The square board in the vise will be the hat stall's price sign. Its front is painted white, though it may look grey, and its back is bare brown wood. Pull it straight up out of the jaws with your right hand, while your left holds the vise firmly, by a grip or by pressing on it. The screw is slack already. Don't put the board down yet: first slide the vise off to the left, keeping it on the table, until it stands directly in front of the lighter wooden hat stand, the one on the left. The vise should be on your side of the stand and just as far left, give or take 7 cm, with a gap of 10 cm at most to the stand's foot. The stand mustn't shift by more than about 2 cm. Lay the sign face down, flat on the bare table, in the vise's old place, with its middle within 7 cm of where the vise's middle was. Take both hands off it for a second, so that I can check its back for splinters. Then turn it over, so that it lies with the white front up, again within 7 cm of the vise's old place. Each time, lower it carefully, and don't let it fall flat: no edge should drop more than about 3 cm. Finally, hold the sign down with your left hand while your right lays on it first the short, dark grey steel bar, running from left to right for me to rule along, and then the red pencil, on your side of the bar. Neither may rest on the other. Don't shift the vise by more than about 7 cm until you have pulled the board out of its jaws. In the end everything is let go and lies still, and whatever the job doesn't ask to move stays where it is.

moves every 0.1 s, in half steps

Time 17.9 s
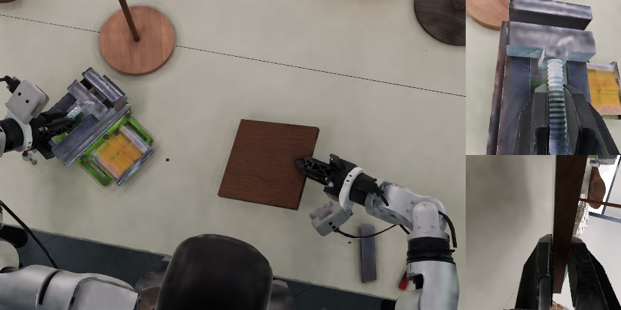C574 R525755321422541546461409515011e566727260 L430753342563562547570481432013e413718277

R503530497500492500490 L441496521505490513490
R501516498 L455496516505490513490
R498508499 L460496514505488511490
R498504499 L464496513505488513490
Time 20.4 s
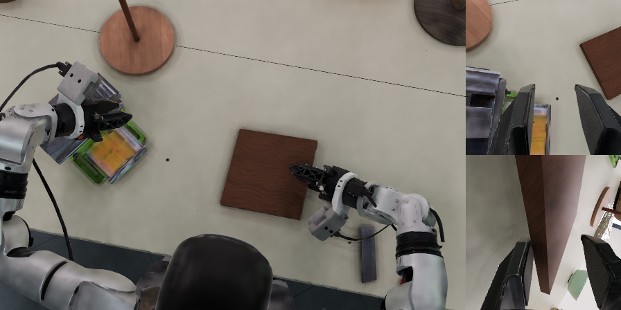C574 R526769320428555542447417518040e564729263 L458744341567564536569462439033e418718286

R515524496494500479507 L634512492475498492500
R521516494496500486500 L620516494478498493500
R529512492497500490500 L606520495479496491500
R537506490498500494500 L582524499481494489509
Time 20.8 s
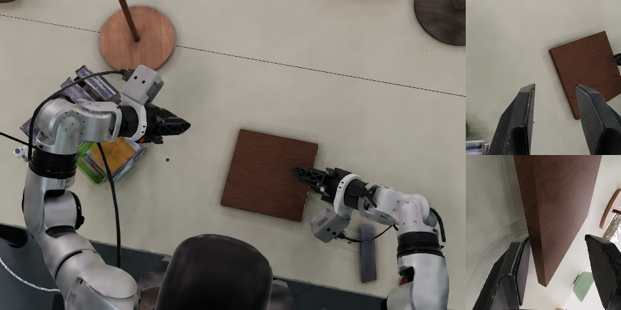C574 R529771319431559541443420519045e565729262 L480750338570567525567449446035e432728296

R543502489498500494500 L575524501482494486509
R539494492485512500500 L566530506482492488511e525510510
R535490493470522506500 L570534507482494486507e525508510
R526480495451540519500 L568538507482494486510
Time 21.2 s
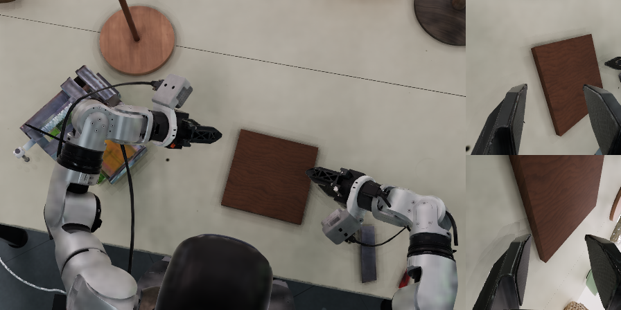C574 R534769318433562541447422532045e566726262 L491759336573566517565438456048e438732298

R523472500439552526500 L570538509483494484507
R513474503433560536500 L552526511489492488506
R509482504431562538500 L539514515494494491500
R505490503434564542500 L522496515500496494500
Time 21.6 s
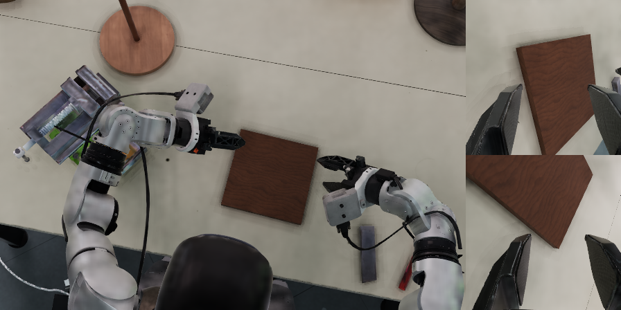C574 R536764320435564541481434572045e567725260 L499766335576564511563431464055e443735299

R504498499434566540500 L513488517503496495500
R504502499436566539500 L508482514505498497500
R502502501436566539500 L508482514505498497500
R503504503436566539500 L510480514507498496500
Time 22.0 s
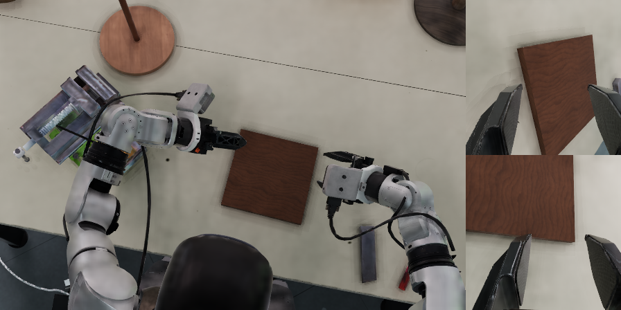C574 R536762322436563544528466590045e569723257 L500766335576564511563431465055e444735299

R505502503436566539500 L508480514507498494500
R505498505438566539500 L507484513505498495500
R506496507438564541500 L506486507
R503498505438562541500 L502494506
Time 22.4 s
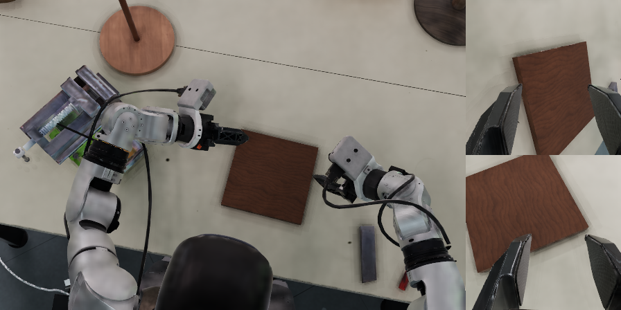C574 R536762324438565545565510575045e569722259 L501764337577562513562431464055e444734299

R502498508437562543500
R504498507437562545500
R503498505437562545500
R503498505439560545500
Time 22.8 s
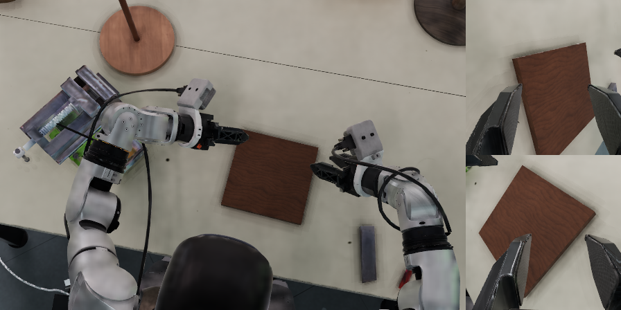C574 R537763326439566544579550535045e566723264 L501764337577562513562431464055e444734299

R502496506439558545500
R501504512459550533511
R500512516478540518511
R502508514494522508507
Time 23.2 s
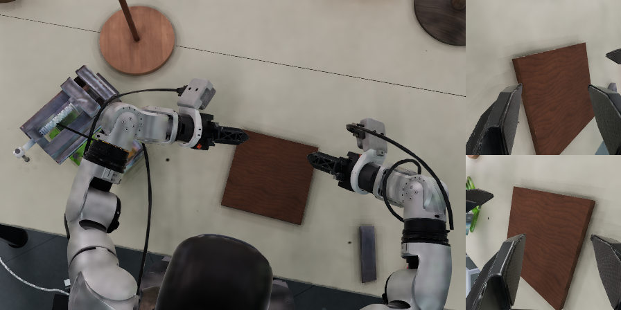C574 R536765328440566546574567499055e564726267 L501764337577562513562431464055e444734299

R503502510499510502500
R503498505
R501498504
hold
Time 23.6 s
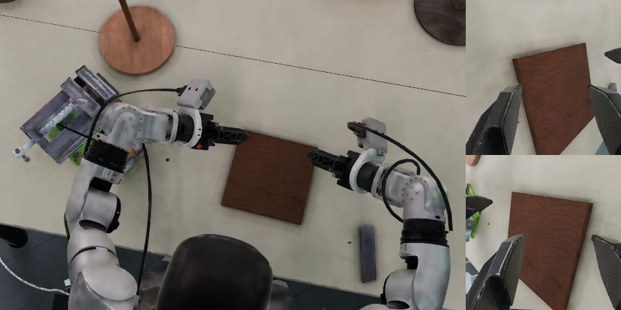C574 R537765329441566547574568497056e563726267 L501764337577562513562431464055e444734299

hold
hold
hold
hold
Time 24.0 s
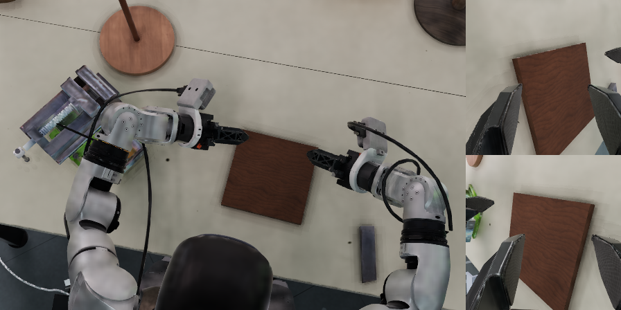C574 R537765329441565547573568497056e563726267 L501764337577562513562431464055e444734299

hold
hold
hold
R497512503 L502512499
R493524506 L506524500
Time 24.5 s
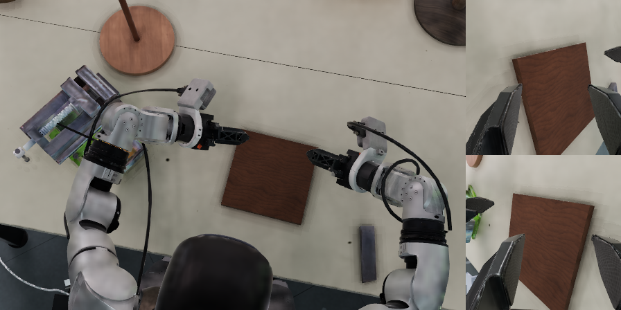C574 R536765330441565548573568497056e563727267 L501765337577562513562431463055e444735299

R492540508500498500500 L509542502500496500500
R492552508 L510558497
R493546506 L510550497
R493532506 L510538497
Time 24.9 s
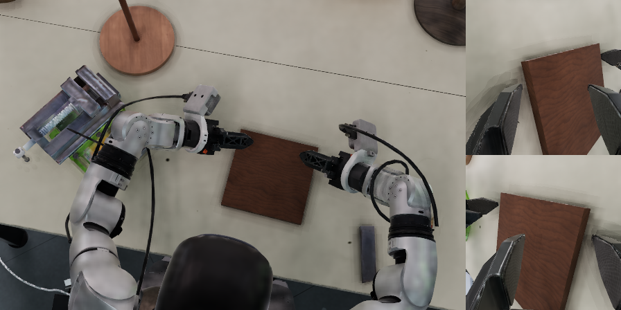C574 R534772331440564548572569498056e560729269 L503772337577562515562431464055e446736298

R487514505501498498500 L515522494
R480510501 L520510491
R470502497497494503500 L525500483495502495500
R462494495499492511500 L529490476493506489500
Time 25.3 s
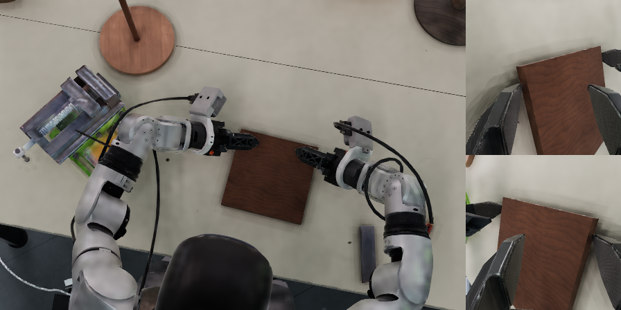C574 R532772333441564549573568499056e559730270 L506773338577561516562431464055e447737298

R453488494500490516500 L538484472492510486500
R445482496501490520500 L543478468491510482500
R447484495501490518500 L541480469493510481500
R449484495503490518500 L540482469493510481500
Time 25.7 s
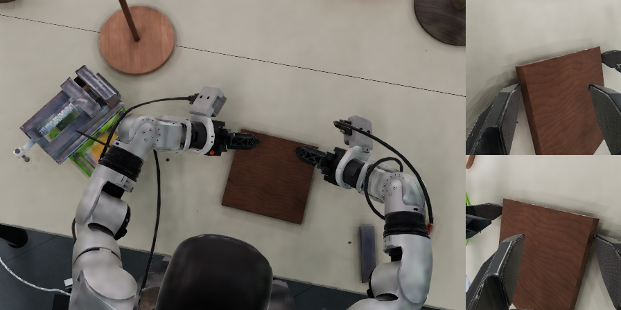C574 R532772333441564549573568498057e559730270 L506773338577561516563430465057e447737298

R450484492503488518500 L540482469494512483500
R450484492503488518500 L540482469494512483500
R450484492501488518500 L540482469494512483500
R450486492501488518500 L540482469494512483500
R450486492500488516500 L540482469494512483500
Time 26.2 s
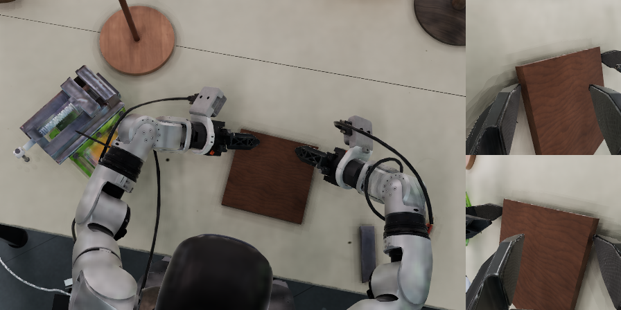C574 R532772333441564549573569498057e559730270 L506773338577561516563430465057e447738298

R450484492502488516500 L540482469494512483500
R450476492504488515500 L540472469495512483500
R451466494506486515500 L540464469497512482500
R453440494510486516500 L538438470503512481500
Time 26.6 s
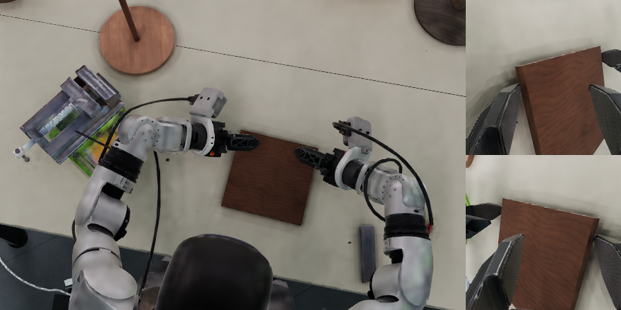C574 R532771332441565549574568499057e560730268 L506772337577562516563431464057e447738297

R453416496517488516500 L539414473509512477500
R452402492542488510500 L536400470534514471500
R450398484565488502500 L530400463557514467500
R451398486583488495500 L530402463575512464500
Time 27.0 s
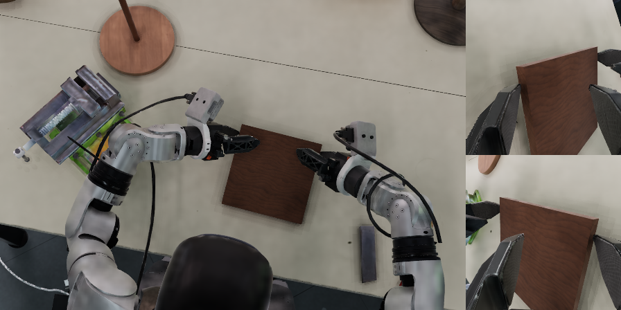C574 R532761330445556562577562513057e564732260 L506761335581551528558437448057e442741292

R452398490591488491500e501538425 L529402470583512462500
R457406493594488488500e490542437 L528410474585512461500
R461412492594488486500 L528418474586514465500
R463428493593486482500 L526436475585514470500
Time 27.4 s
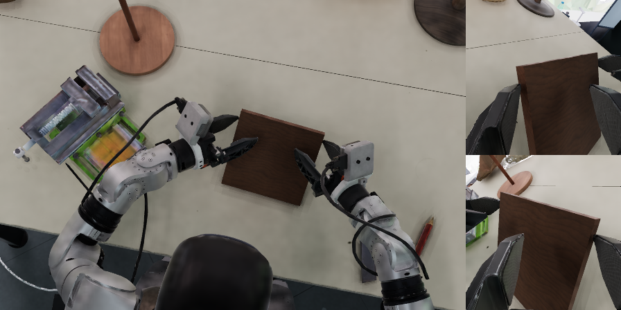C574 R531750330451526583584538538058e563738247 L505750336586519548551463423057e437746282

R463440493592486480500 L525450475586514472500
R460460490591484476500 L526470473587516476500
R459480486588484473500 L527490470586516480500
R455496477575482472500 L524510459573516487500
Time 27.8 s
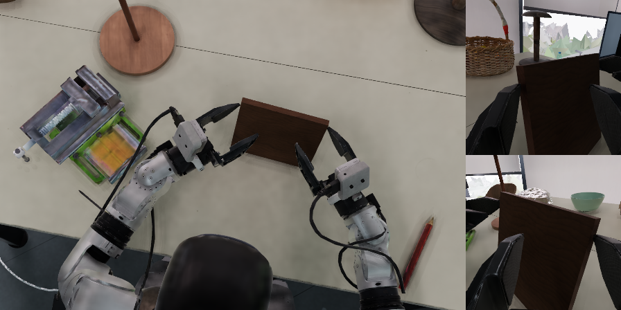C574 R531744331453488587588504548058e555746244 L505744337586482549549499413057e440750275

R449514464561480474500 L523528445560516493500
R442518436534480481500 L514530418533518500500
R441520414512482489500 L507530399509516504500
R436516397493482498500 L502524382491518506500e471506410
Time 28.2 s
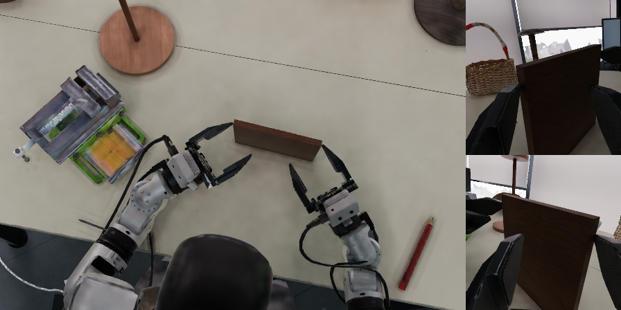C574 R528746321450476583587487548058e551749239 L502748328585473544549514414057e440752269

R438518396484484502500 L502518380485514506500e471498402
R442524405463486510500 L501524392464514511500
R447526417447486518500 L501524407446512514500
R453530438430488526500 L506530426427510513500
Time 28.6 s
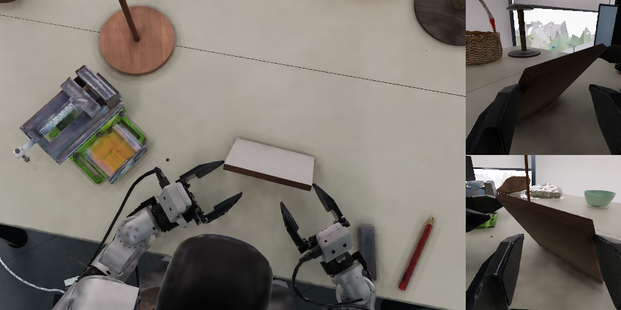C574 R525751307451493587587503549058e553743225 L499753314587490548548497412057e433749255

R458536451423490530500 L509536440418508511500
R462548464418490534500 L514546451414510512500
R461552469416490536500 L515552455412510512500
R462554475416490536500 L519552460410512513500
